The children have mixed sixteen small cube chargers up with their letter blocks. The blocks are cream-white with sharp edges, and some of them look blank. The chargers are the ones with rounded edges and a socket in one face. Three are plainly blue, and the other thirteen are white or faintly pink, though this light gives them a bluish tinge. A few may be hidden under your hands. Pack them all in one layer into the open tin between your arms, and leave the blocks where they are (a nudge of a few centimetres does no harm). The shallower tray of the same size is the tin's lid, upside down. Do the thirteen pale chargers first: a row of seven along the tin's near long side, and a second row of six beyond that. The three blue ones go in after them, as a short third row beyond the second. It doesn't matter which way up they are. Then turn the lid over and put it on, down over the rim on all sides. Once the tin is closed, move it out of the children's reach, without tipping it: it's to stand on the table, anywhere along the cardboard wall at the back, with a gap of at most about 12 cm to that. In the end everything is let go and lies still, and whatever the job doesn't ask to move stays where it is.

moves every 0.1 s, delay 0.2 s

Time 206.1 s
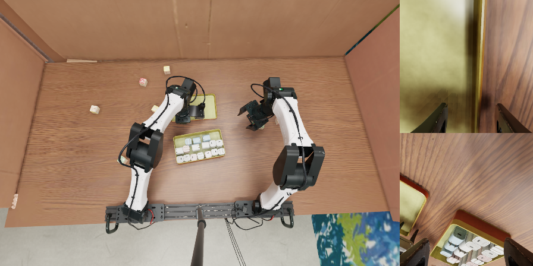C573 R547706327456590502553527420061 L483731337499600500506500400036

L497509494498500501464
L498507495498500501464
L499504497499500501489
L499502498
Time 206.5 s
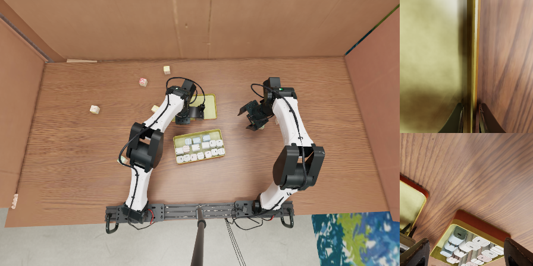C573 R547706327456590502553527420061 L483732336499600499506499400007

L499502498
L499502498
L499503498
L499503498
L499503498
L499502498
L499491499501500500498
L500479500503500499498
L500465500505500498498
L500451500508500497498
L502445502516502496498
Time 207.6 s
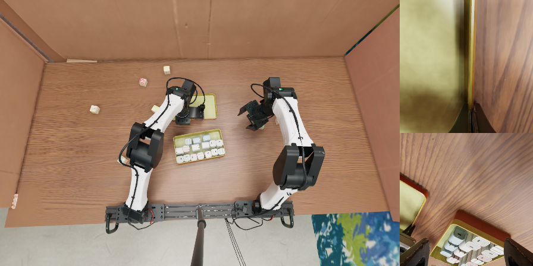C573 R547706327456590502553527420061 L483732335499600499506499400002

L505442507524503495498
L506446508529504495498
L504451506529504496498
R498495499497506505500 L501456504528504498498
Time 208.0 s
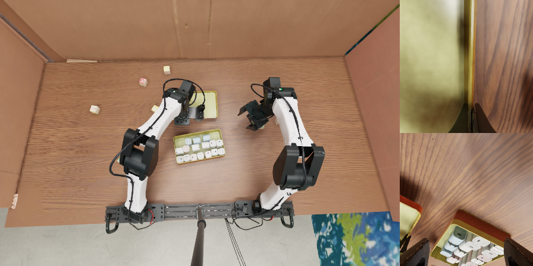C573 R547706327456590502553527420061 L483725334501600507505507400002

R496490499494512510500 L500457504527503499498
R494485499492517515500 L500458504528503499498
R490482500491519518500 L501458505528503498498
R488480500490520519500 L500460504528503498498
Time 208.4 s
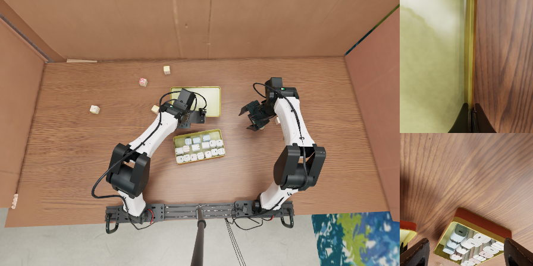C573 R548705326453588501548527416061 L486718335506592538500538407002

R487478501490520520500 L500461504528503498498
R488476501489520520500 L501463503528502499498
R489474502489520521500 L501465502528502499498
R490472503489519521500 L502466502528502499498
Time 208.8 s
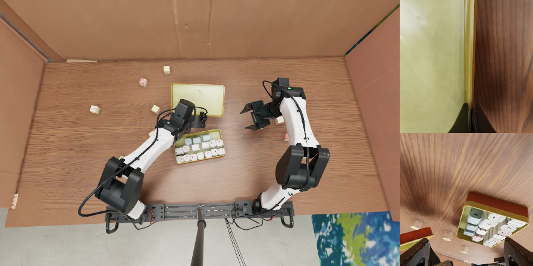C573 R547701326443582502530524408061 L487713336511580559498559419002

R490472503488519521500 L502466501528502499498
R490471503488519522500 L504468501527502499498
R491471503487518522500 L506470500527501499498
R492470503488517521500 L506475500525501499498
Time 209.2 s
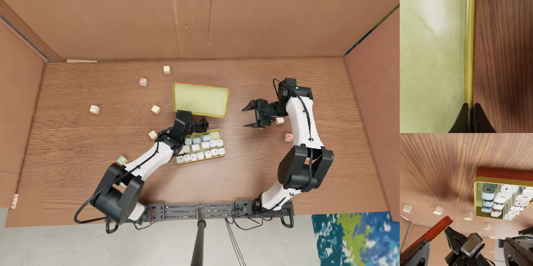C573 R546694326429570506506515401061 L490709337516557580496582443002

R493471504489515520500 L505483500522500500498
R494475503490513518500 L503494501516500502498
R495478503492510515500 L502501500512499503498
R495480503493509513500 L502498501511499502498
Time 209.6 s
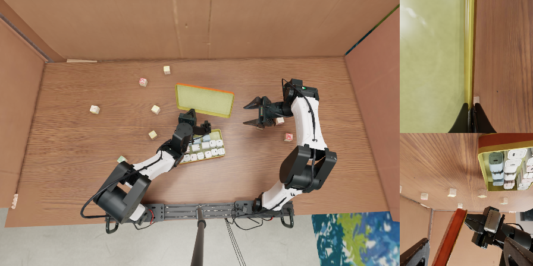C573 R545688327420558510489502401061 L494704337521532592498595468002

R496482503494508512500 L503495501511499500498
R496483502494508512500 L503495501511499500498
R497483502494507512500 L503496501510500500498
R497485501495506510500 L502496501507499500498
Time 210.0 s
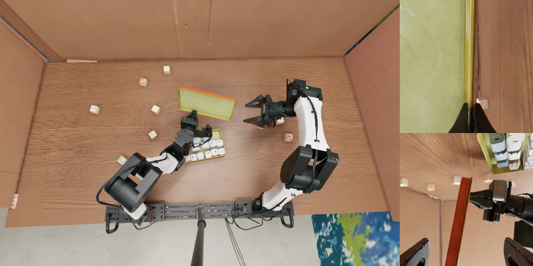C573 R545684327416552513482495402061 L496706337522522595496597478002

R496488502497504508500 L500494502505499500498
R496491502499503506500 L499490502504499499498
R496492501499502505500 L498488503503498498498
R497493501499502504500 L498488502503498498498
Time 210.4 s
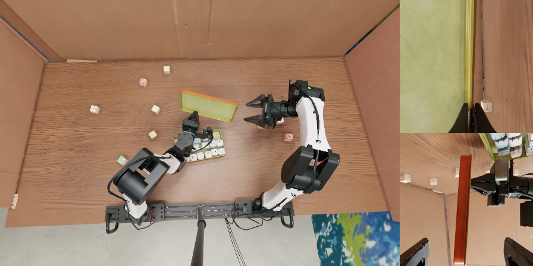C573 R545681328413547515477489403061 L497708337523516596494599485002

R497493501499502504500 L498488503503498497498
R497494501500501503500 L499488502503499498498
R498495500 L499490502502499498498
R499497500 L500490502
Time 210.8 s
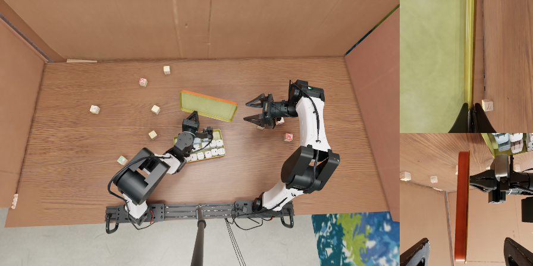C573 R545681328412545516476487404061 L497707337522516596494599485002

R499498500 L500490502502499498498
L500491502
L501491502
L501491501
